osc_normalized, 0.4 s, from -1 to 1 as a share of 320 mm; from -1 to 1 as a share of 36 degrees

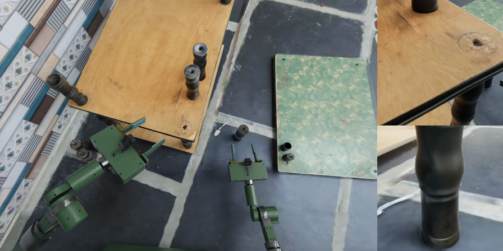R 689 -304 99, 99 11 -11, 11 -99 -1, 86. L 660 43 416, 67 -66 -34, -71 -71 -1, 86. Base. Camera 507 -103 1009, 29 5 -96, 5 -100 -4

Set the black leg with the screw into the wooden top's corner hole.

[0.040, -0.021, -0.024, -0.010, 0.003, -0.007, -1.00, 0.000, 0.000, 0.000, 0.000, 0.000, 0.000, -1.00, 0.000, 0.000, 0.000]
